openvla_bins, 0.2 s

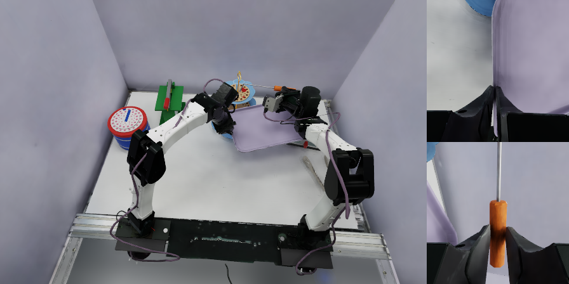R 290 -216 939, -41 -63 66, 9 -75 -66, 19. L 67 -46 915, 28 13 95, 88 -42 -21, 4. Camera 921, 1 -56 -83

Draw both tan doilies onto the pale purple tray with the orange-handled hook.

128 128 128 128 129 128 0 129 128 128 128 128 128 0
